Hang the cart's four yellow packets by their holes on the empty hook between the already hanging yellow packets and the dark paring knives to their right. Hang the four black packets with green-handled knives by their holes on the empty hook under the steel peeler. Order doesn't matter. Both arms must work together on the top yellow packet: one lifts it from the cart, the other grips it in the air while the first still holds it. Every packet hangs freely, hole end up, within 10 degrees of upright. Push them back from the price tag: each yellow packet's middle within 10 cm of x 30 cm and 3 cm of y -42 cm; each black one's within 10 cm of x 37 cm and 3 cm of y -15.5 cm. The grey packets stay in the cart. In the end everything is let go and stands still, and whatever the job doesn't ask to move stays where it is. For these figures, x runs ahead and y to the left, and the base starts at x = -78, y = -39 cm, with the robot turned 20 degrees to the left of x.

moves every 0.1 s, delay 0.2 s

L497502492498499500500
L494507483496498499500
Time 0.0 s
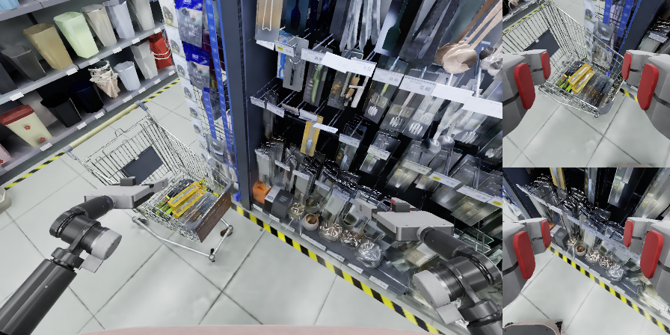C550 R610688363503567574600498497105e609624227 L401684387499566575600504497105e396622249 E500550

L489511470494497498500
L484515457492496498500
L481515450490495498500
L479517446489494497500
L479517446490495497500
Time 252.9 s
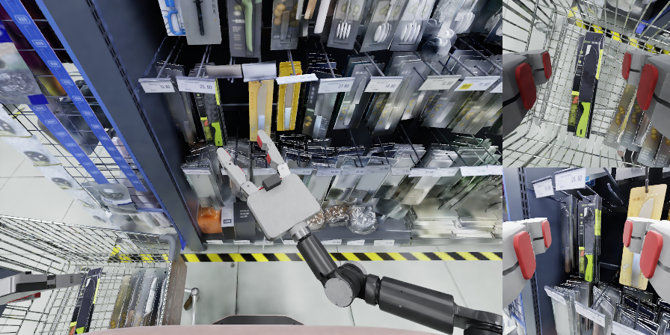C550 R491617368451482585587499550106e594619258 L336711301491595529596501528106e354600213 E500550

L502505493498501499460
L503510487497501498460
L505520475494502495492
L507528465492504494500
L506532460491505494509
L508533458490505493500
L507536458490504493500
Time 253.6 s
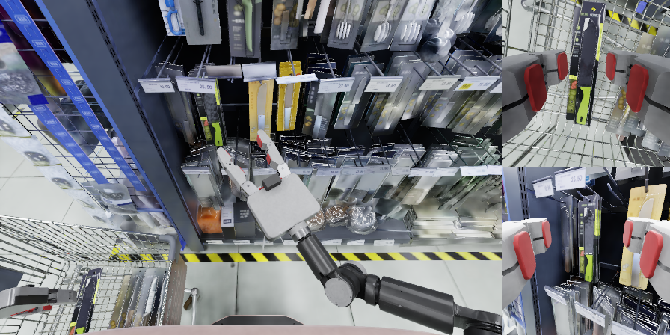C550 R491617368451482585587499550106e594619258 L339721288500598519597496523060e352598215 E500550

L509537463491504494500
L506534478494503496500
L505531491497501498500
L504521499
L503513500
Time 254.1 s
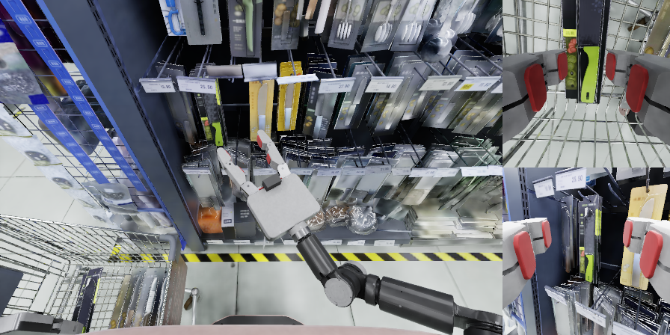C550 R490617368450482584586499551106e595619259 L342742269510599503598489519058e351600222 E500550

L501506500
hold
hold
hold
hold
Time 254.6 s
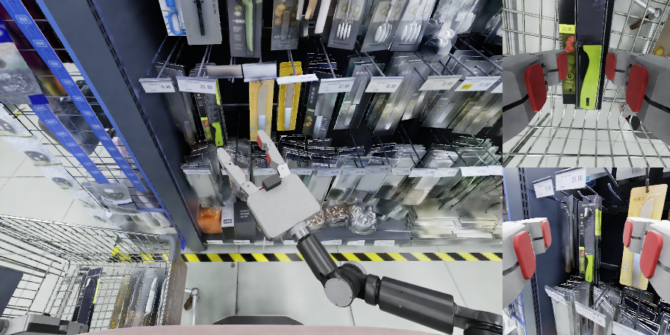C550 R490617368450482585586499551106e595619259 L343745268511599503598489519059e353602226 E500550

hold
hold
hold
hold
hold
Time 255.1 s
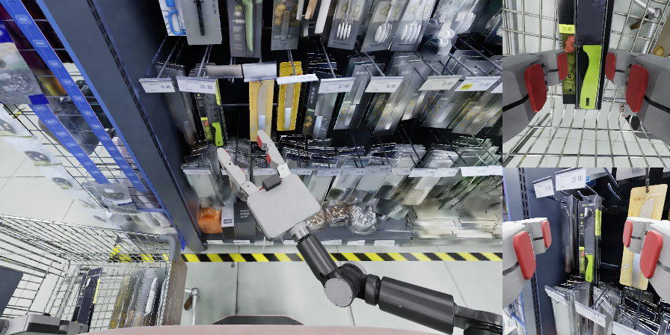C550 R490617368450482585586499551106e595619259 L343745268511599503598489519058e353602226 E500550

L500501501
L501502501
L501502501
L500502501
hold
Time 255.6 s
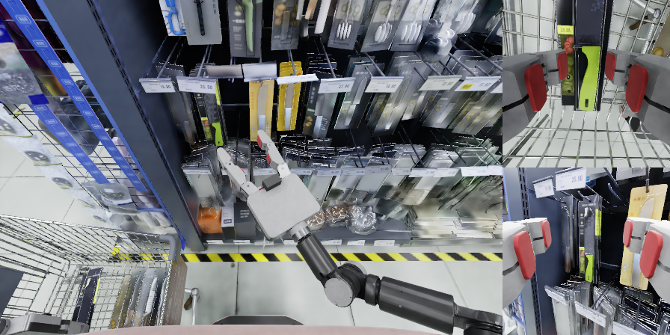C550 R490617368450482584586499551106e595619259 L343746269511599503598489519057e353603226 E500550

L501501500
L501502500
L500502500
hold
L500501500
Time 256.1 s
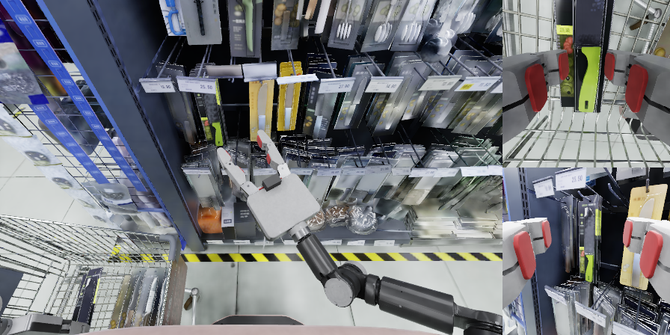C550 R490617368450482585586499551106e595619259 L343747269511599503598489519057e354603227 E500550

L501502500
hold
L501502500
L501502500
L501501500
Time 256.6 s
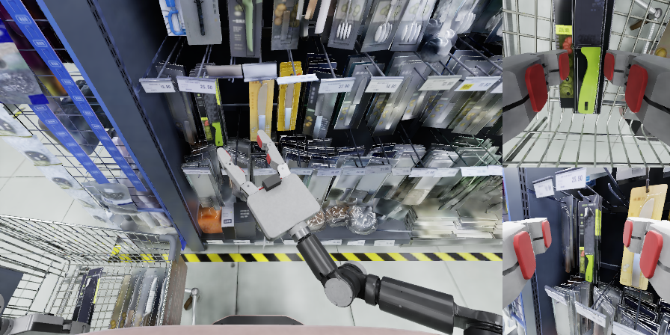C550 R490617368450482585586499551106e595619259 L344748269511599503598489519057e354604228 E500550

L501502500500500500495
L501502500500500500493
hold
L501501500
L502502501500500500496
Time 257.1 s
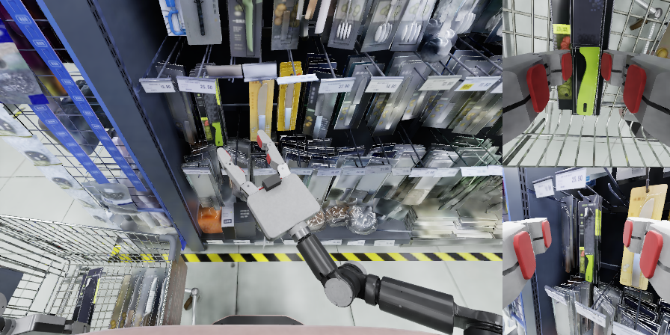C550 R490617368450482585586499551106e595619259 L344749269511599503597489519050e355604228 E500550

L502501501500500500494
L501500500500500500496
hold
L500501500500500500505
hold
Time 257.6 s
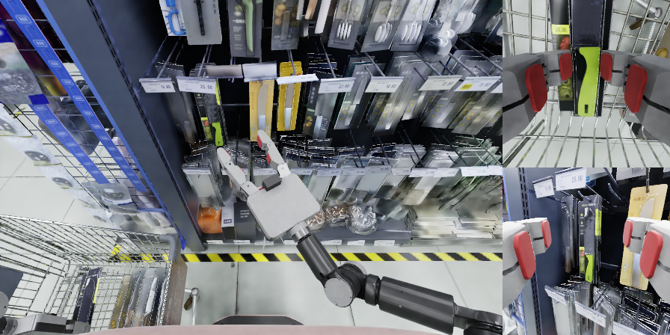C550 R490617368450482585586499551106e595619259 L345749269511599503598489519041e355605229 E500550

hold
L500501500
L500501500500500500491
L500500500500500500490
hold
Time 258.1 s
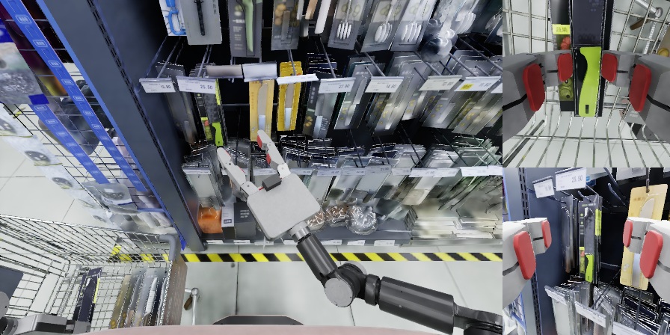C550 R490617368450482585586499551106e595619259 L345750269511599503598489519026e355605229 E500550

L500500500500500500505
L500499500
L500498500
L500498500
hold
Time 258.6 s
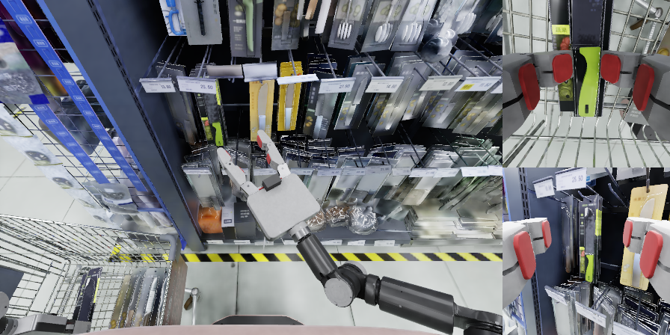C550 R490617368450482585586499551106e595619259 L345749270511599503598489518022e355605229 E500550

hold
hold
L500498500
L500497500
L499494498
L499490497
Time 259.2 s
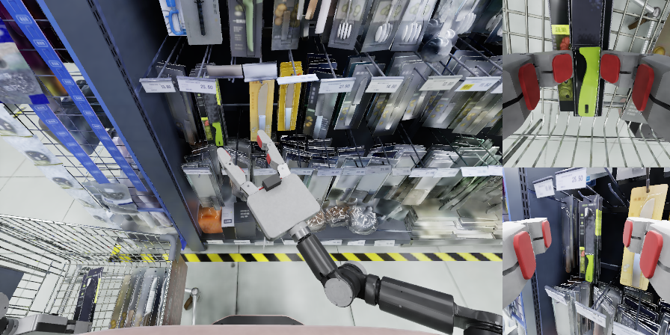C550 R490617368450482585586499551106e595619259 L346749269511599503598488518022e355604228 E500550

L499484496
L498479494
L498476494
L498475495
L498486497
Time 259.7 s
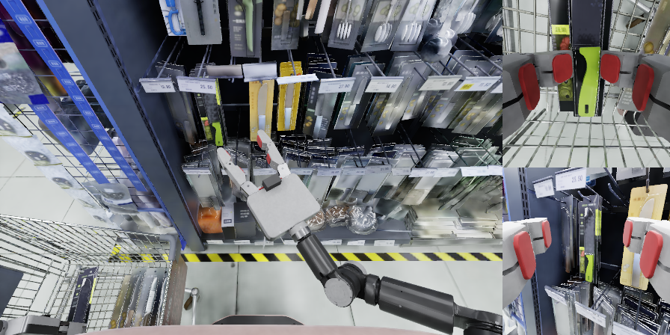C550 R490617368450482585586499551106e595619259 L346739267512599503598488519022e352600221 E500550

L499497498
hold
hold
hold
hold
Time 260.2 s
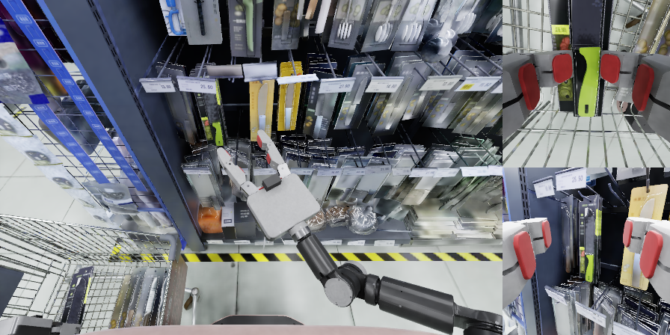C550 R490617368450482585586499551106e595619259 L345736266511599503598488518022e351598217 E500550

L502497501501497501500
L504494502501494503500
L508489503501489506500
L511484505502484509500
L516481507503481509500
L515481506503480510500
L517480508504480511500
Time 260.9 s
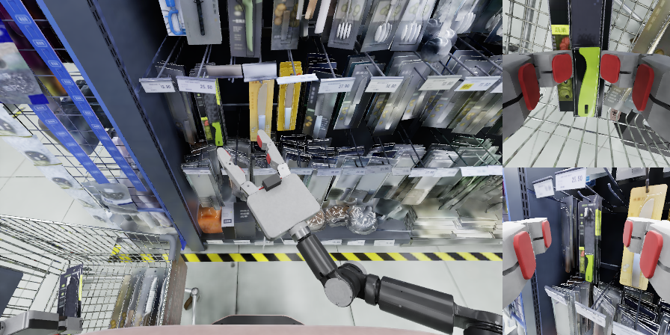C550 R490617368450482584586499551106e595619259 L348728269496600507590500543022e361603207 E500550

L519479509505481511500
L523474514508482511500
L527470518509483511500
L533465525513487511500
L537461531516491512500e570504491
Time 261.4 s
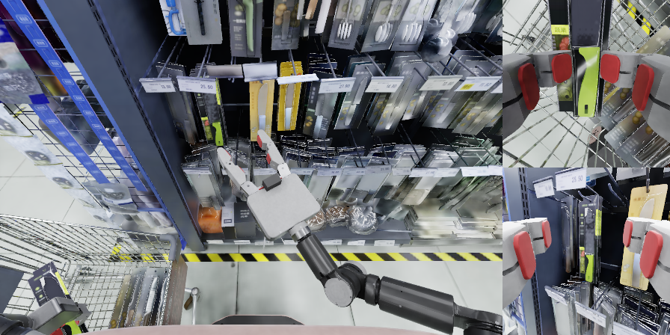C550 R490617368450482585586499551106e595619259 L356717273473596512570511570022e384613200 E500550

L539460532517496511500e561496488
L539460532517499511500
L536457532515503510500
L538458532514507508500
L535455533513509508500
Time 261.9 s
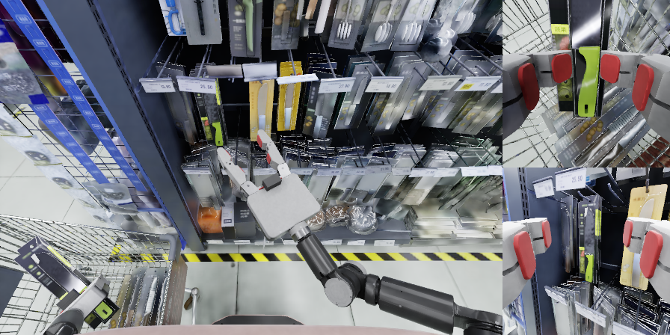C550 R490617368450482585586499551106e595619259 L374694291451579536560501580022e412615196 E500550

L534456531511511507500e496501500
L534455532510513506500e492502499
L533454531509515506500
L534454532509516505500
L533455532508516505500
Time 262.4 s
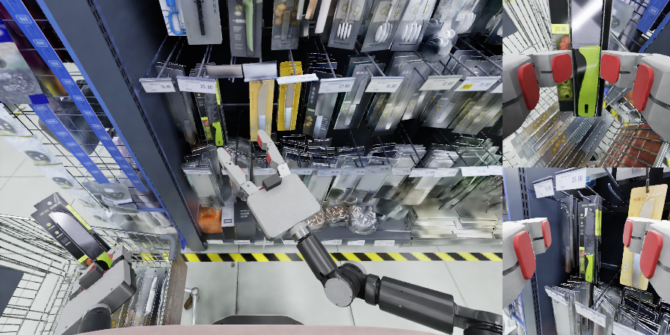C550 R490617368450482585586499551106e595619259 L393670309451562562575493566022e415614194 E500550

L536461534508515505500e503499500
L541466538509515505500e505500502
L541478540508514505500
L544487543507514504500
L546496545506513504500
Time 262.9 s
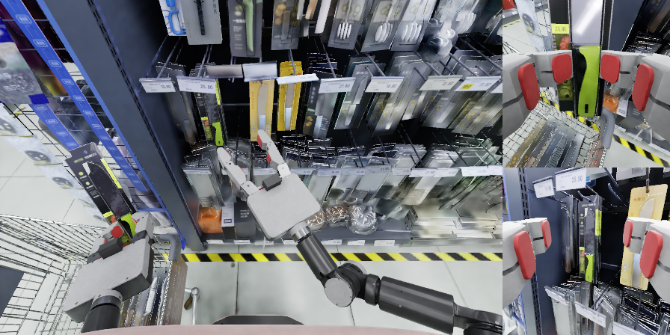C550 R490617368450482585586499551106e595619259 L413649328468545583592493540022e413615196 E500550

L546503544506512504500e505510528
L546509544506512503500e504509530
L544511544505511503500
L544510545505510503500
L545510545506510503500
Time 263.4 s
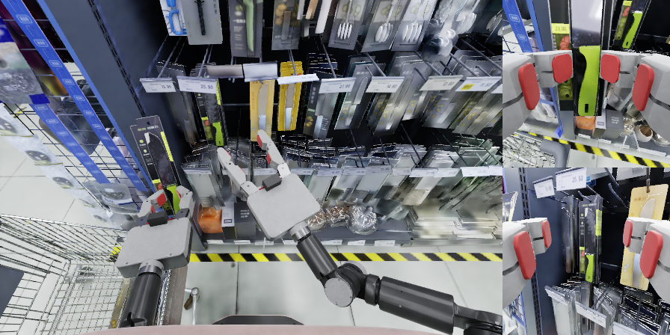C550 R490617368450482585586499551106e595619259 L439649352487533593599497515022e414621211 E500550

L537505544506508503500
L529502543505506502500
L519498537505504501500
L513496530504502501500
L508497520
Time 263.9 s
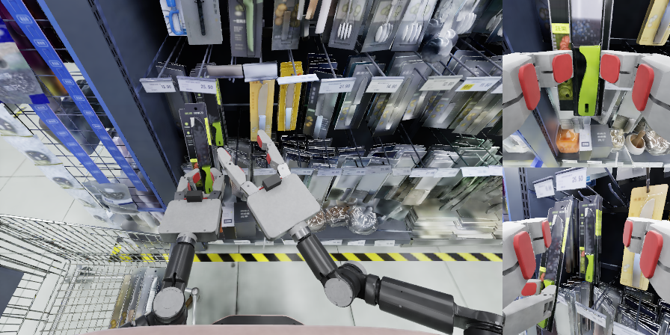C550 R490617368450482585586499551106e595619259 L459654375500524597600500500022e414623235 E500550

L505496513502500501500e500496520
L502499506e498498513
L503498502
hold
hold
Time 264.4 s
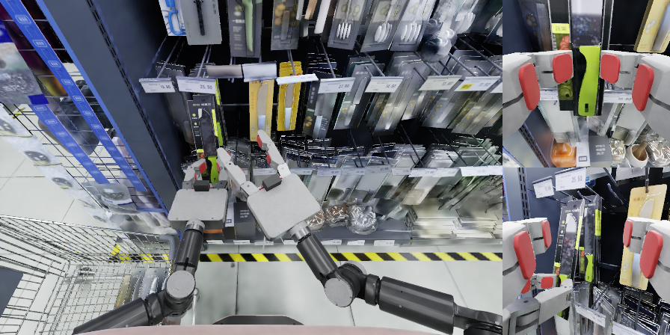C550 R490617368450482585586499551106e595619259 L462653383501521598600501499022e415622246 E500550

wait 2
L500496500
L500492500
L501483500
L501476500
L501480503500499499500
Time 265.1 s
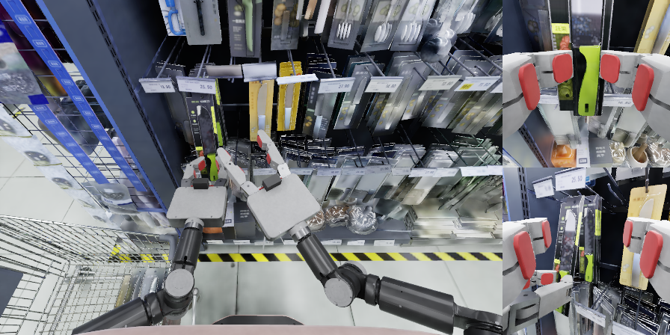C550 R490617368450482585586499551106e595619259 L462650383501520598600501499022e415622245 E500550

L500483507
L500491509e498498511
L500498510e495498515
L501499509
L500501507
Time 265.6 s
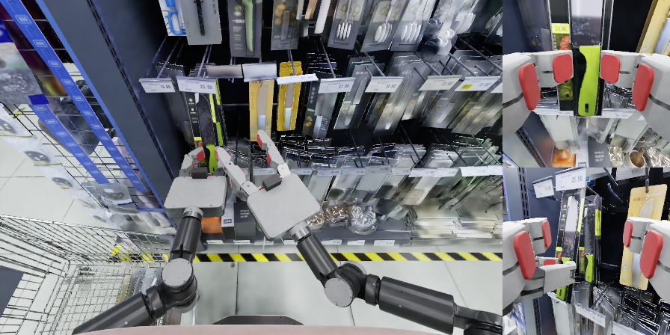C550 R490617368450482585586499551106e595619259 L462642386500520598600500500022e417621245 E500550

L500501505
L500500503
hold
hold
hold
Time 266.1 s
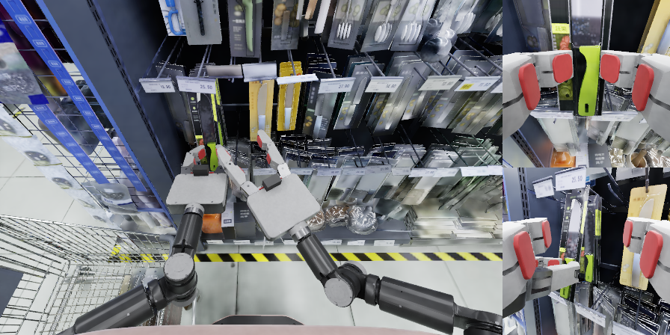C550 R490617368450482585586499551106e595619259 L463642389500520598600501500022e417620249 E500550

hold
L500501502
L500501504
L499503507
L498504510
L498503516
L499501521
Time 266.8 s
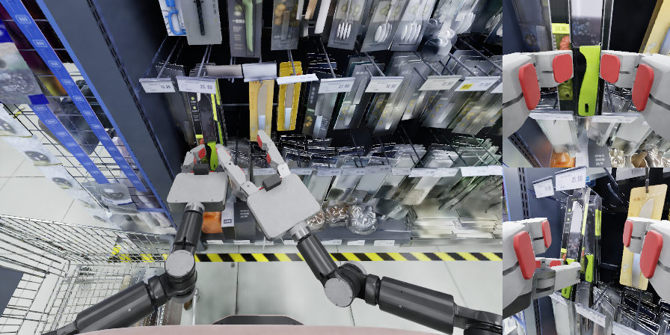C550 R490617368450482585586499551106e595619259 L462644392500521598600501500022e417619253 E500550

L499500522
L499499521e496490523
L499499515e495492518
L501497509
L500500504
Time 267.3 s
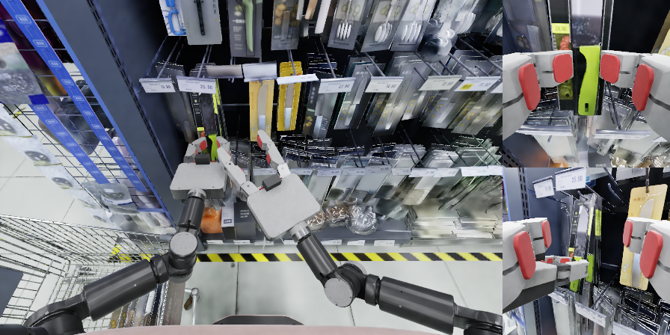C550 R490617368450482585586499551106e595619259 L462645401500521598600500500022e417616261 E500550

hold
hold
hold
L500499499499501500537
L501499499499501500537
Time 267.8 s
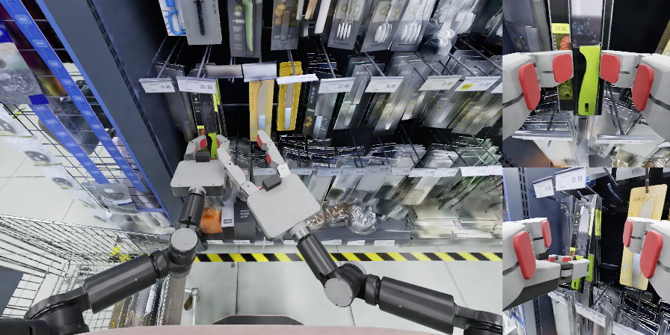C550 R490617368450482585586499551106e595619259 L461645403500521598600501500022e416615263 E500550

L500500497500500500509
L500499496
L497500486
L494499478500500500505
L487502460
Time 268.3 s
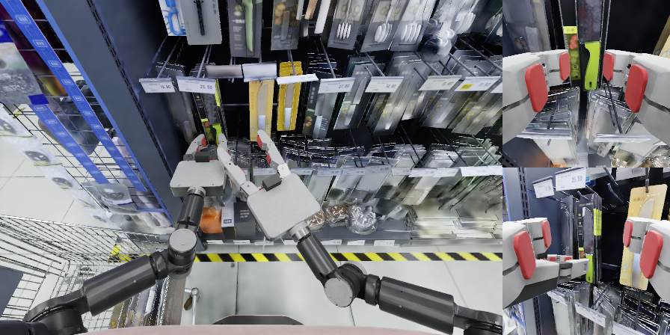C550 R490617368450482585586499551106e595619259 L462643401501520598600500499055e414617259 E500550

L481502446
L481505448498501500540e473515454
L482504457498501499540
L489501471500501499524
L493502482500501501512
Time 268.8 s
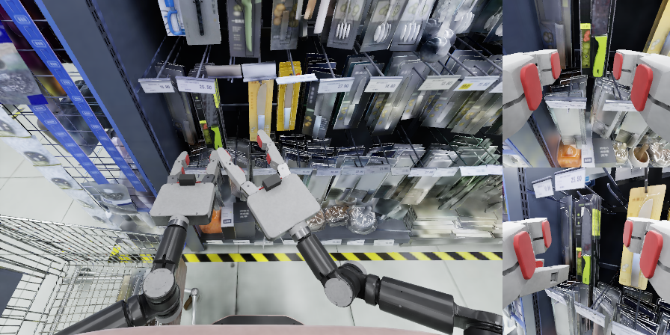C550 R491617368451482585587499550106e594619258 L455644380502521598600500498089e406624243 E500550

L497500492e500501487
L499500498e504500492
L498500499
hold
hold
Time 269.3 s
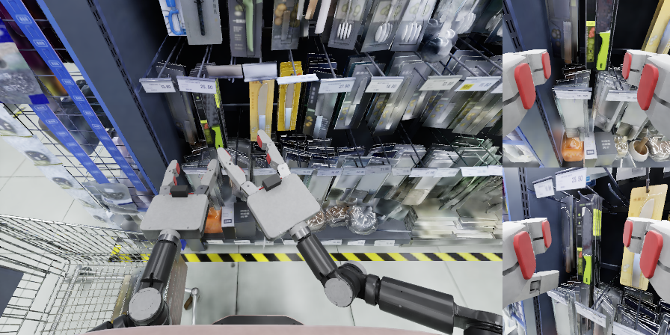C550 R490617368450482585586499551106e595619259 L451644373501521598600500499106e403625234 E500550

hold
hold
hold
hold
hold
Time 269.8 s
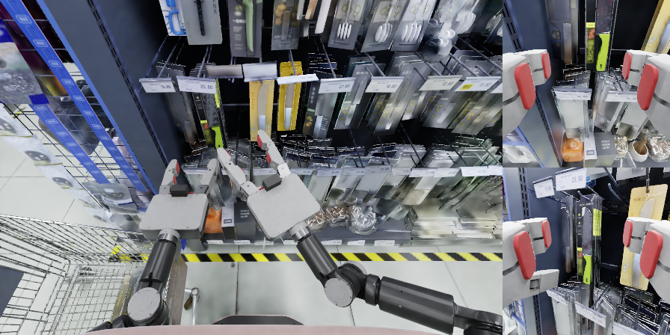C550 R490617368450482585586499551106e595619259 L451644373502520598600500498106e403625234 E500550

hold
hold
hold
hold
hold
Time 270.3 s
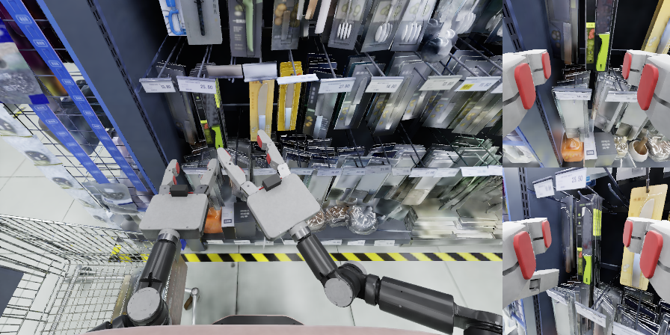C550 R490617368450482585586499551106e595619259 L451644373502520598600500498106e403625234 E500550

hold
hold
hold
hold
hold
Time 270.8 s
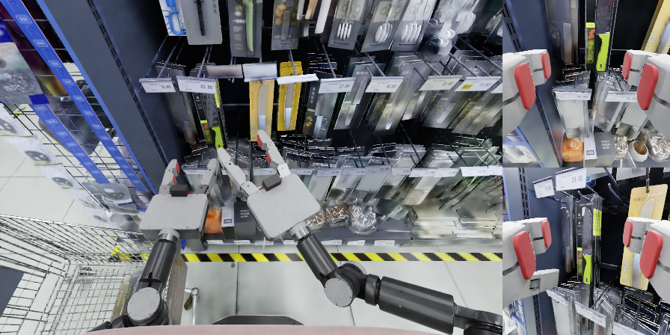C550 R490617368450482585586499551106e595619259 L451644373502520598600500498106e403625234 E500550

done
